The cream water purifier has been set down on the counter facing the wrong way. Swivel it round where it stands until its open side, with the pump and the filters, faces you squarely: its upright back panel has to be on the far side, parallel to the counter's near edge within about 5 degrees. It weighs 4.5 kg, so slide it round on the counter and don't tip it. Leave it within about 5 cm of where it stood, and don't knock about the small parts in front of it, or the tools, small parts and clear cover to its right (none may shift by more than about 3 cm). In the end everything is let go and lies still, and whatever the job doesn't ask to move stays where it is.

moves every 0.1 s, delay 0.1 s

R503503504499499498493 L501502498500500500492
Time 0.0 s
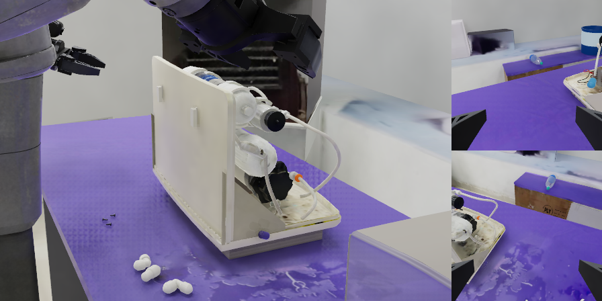C518 R515531409555557562575499434089e410525357 L426561592595529505505502400090e346576519

R507506508497497497492 L502503495500500500492
R508508510497496496495e504490498 L503505494e487490492
R508508511497496496500e503488498 L502505494e482486492
R507510509497497497500 L501508492
R508509510497496497500 L502506493
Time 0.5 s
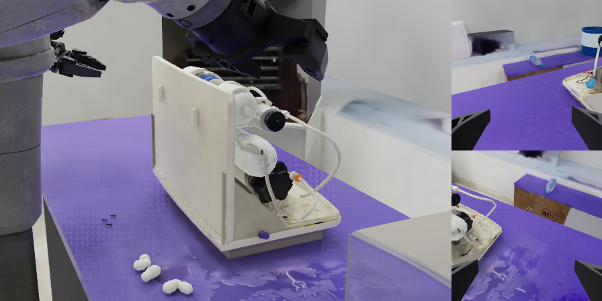C518 R519534414556555562579489439082e412523356 L428563589596529506505502400083e342573516

R505506508498497498500 L502504496e486488497
R505506508498497498492 L502504496500501500492e483484497
R507507509497496497492 L501507493499502502492
R508509511497496496500 L502506493500501501495
R508509511497496496500 L503505493
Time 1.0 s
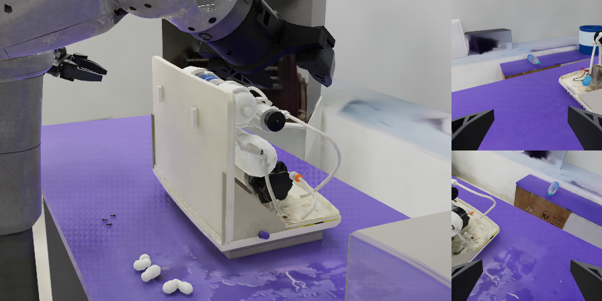C518 R523537417555555562581482444075e415523355 L429565587596529505504503400075e338570514

R507509511497496497500 L502506493e491491494
R507508511498496497500 L502505494e489489496
R507509511498495496492 L502507493499502501492
R507510510497495496492 L503505493499502500492
R507510510497496496495 L503505493499501500495
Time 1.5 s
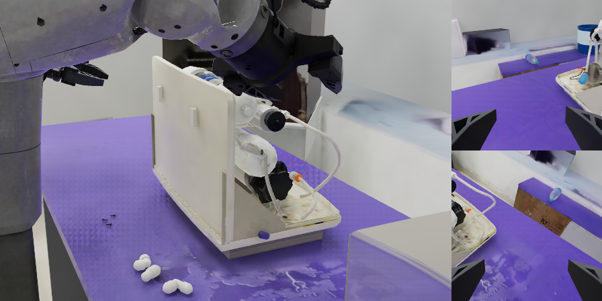C518 R527541422555554564583474451068e419522354 L430567584596529503503502400068e336567511

R507509511497496496500 L502505493
R507509512497495497500 L502506493e496495494
R506508510498495497500 L502505494e495494496
R507508509498496497492 L502505493500501501492
R507509509498496496492 L502505493500501501492
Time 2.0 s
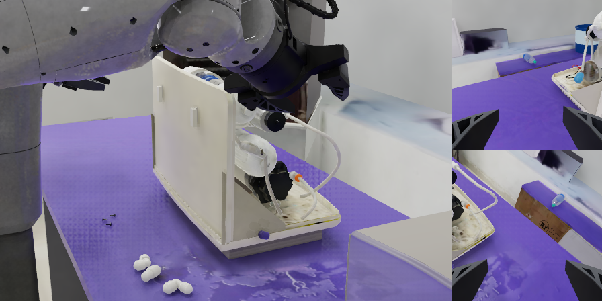C518 R531545427554553566584465459061e425522353 L431569581596529503502502400062e336566509

R507510511498495496500 L503506493500501500495
R507510510497495497500 L503506493
R507510510497495496500 L503505494
R506508508498496497500 L502504495
R505509508498496497492 L502504494500501500492
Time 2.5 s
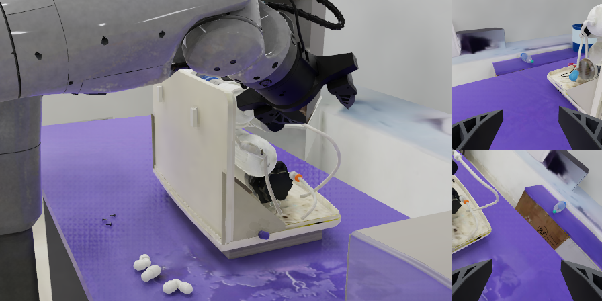C518 R534549432552552567585458467059e430521353 L433571578596529502501502400060e336566507

R507508510498496496492 L502505493500501500492
R507510511498495497495 L502506493500501501495
R507510510498495496500 L503506493
R507510510498495496500 L503505493
R504508508498496498500 L502504494
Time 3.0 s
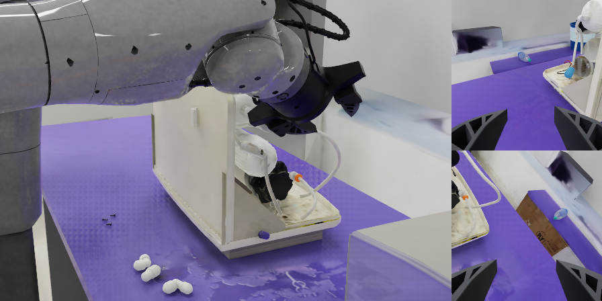C518 R537553436551551570583450476051e435521353 L434573575596529501500503400052e336566505

R505508508498496497492 L502504494499500500491
R506509509498495496492 L502505494499501500491
R506511510498495497500 L502506493500501500495
R506510510498495496500 L502506493
R506510510498495496500 L503506492
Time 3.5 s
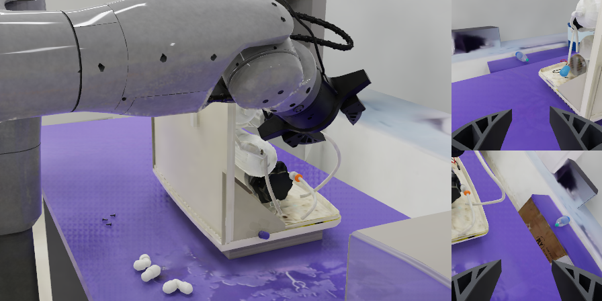C518 R540557441548550572581444485044e441520353 L435576572596529500499502400044e337566502

R504508507498496498500 L502504495
R504508507498496498492 L502504495500501500492
R505509509498495496492 L503505494500501500492
R506511510498494496495 L503505492499501500495
R506511510498494497500 L502505492
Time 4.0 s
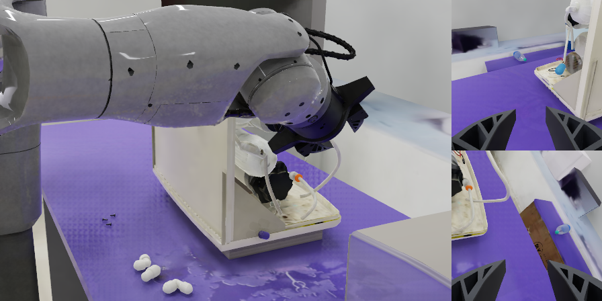C518 R543562445545549575578438495036e447520354 L437578569596529499498502400036e337566500

R506510510498495496500 L502506492
R504507507498497497500 L502504495
R503508507498496498492 L502503495500501500492
R505509509498495497492 L503505494500501500492
R506511510498494496500 L503506492500501501495
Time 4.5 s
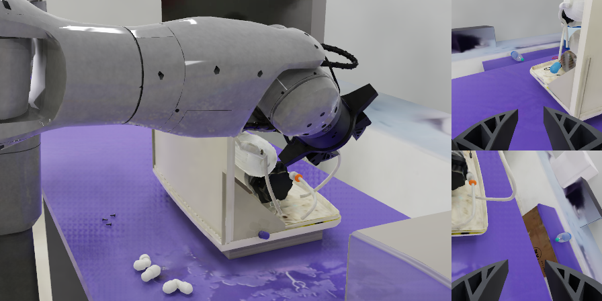C518 R546565449542549576574432503028e454520356 L438580566596529498497502400029e338565498

R505511510498494496500 L503505492
R505511509498494497500 L503505493500501500500
R505511510498494496492 L503506493499501500492
R506511510498494496492 L502506492499501500492
R505511511498494496495 L502506492500501500495
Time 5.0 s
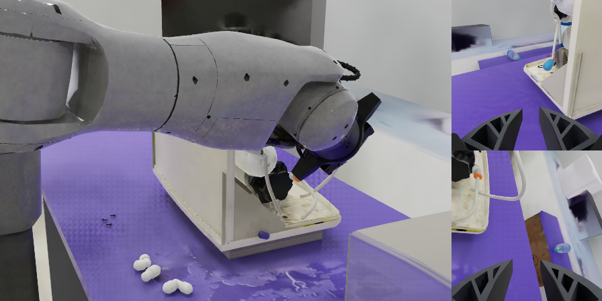C518 R549570454537549579567427513021e461521359 L439582563596529496495502400021e338565496

R506511510498494496500 L503506492
R504511509498494497500 L503505493500501500500
R505511509498494497492 L503505492500502500491
R505510510498494496492 L503506492499502501492
R505511510498494496495 L503506492499501501495
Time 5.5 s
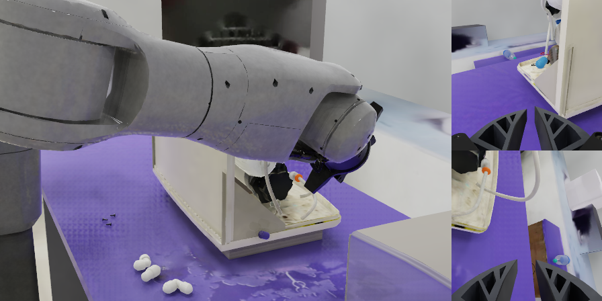C518 R551575458533549581560423522013e467521362 L441585559595529494493502400013e339565495

R504511510498494496500 L503506492
R504511509498495497500 L502505493
R504511510498494497495 L502505493500501500495
R504511510498493496495 L503505492500502500495
R505511510498493496500 L503506491
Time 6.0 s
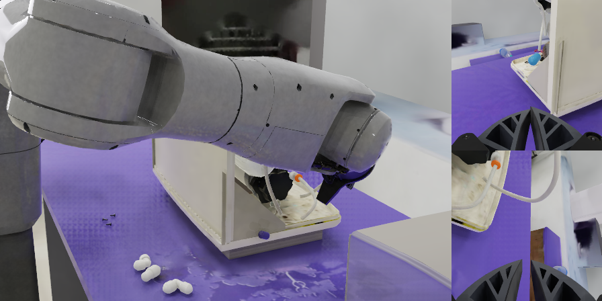C518 R553580463527550583551420532005e474522366 L443587555595530492491502400006e339564493

R505511510498494496500 L503506491499502500500
R504510509498495497500 L502505493
R503511509498494497495 L503505493500501500495
R504511509498493496495 L503506492500501500495
R504512510498493496500 L503506492500502501500
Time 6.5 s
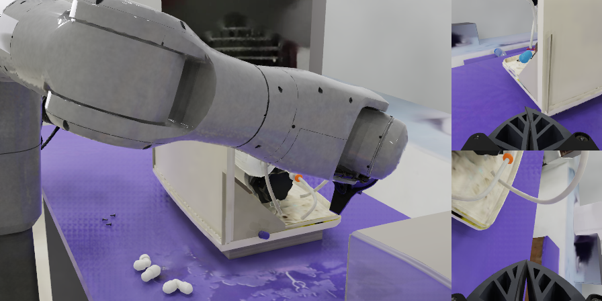C518 R556585468521551584541418540000e480524371 L444590552595530490489502401000e339564492

R504511510498494496500 L503506492
R503510508498495497500 L503505493
R503510508498494497500 L503504493499501500500
R504511509498493496500 L503505492499502500500
R504512511498493496500 L503506492
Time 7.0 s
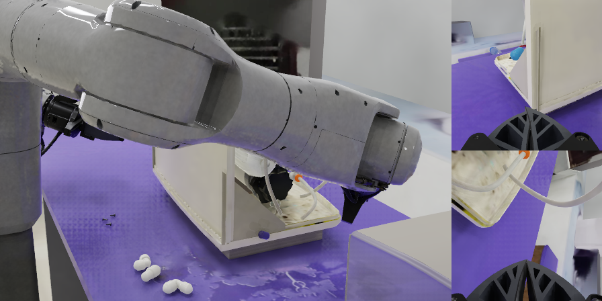C518 R558589472516552584531417546000e485525376 L446592549595530487487501401000e339564491

R504512510498493496500 L503506491500502500500
R503509508499495497500 L503505493
R502509507499495498500 L502505494499501500500
R502510508498494497500 L502504494499502500500
R503510508498495497500 L502505494
